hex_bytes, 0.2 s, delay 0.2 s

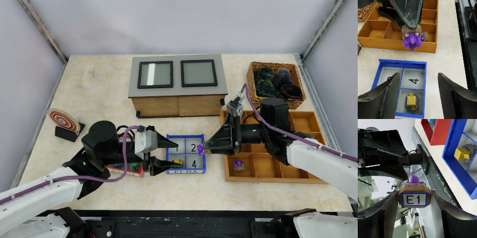R 76 553 228, -97 23 10, 24 97 8, 42. L -21 544 199, 99 13 10, 10 2 -99, 53. Camera 709, -2 87 50, 100 2 0

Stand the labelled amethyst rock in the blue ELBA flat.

7D97D683585F82582DA4D81F80280281487280A622
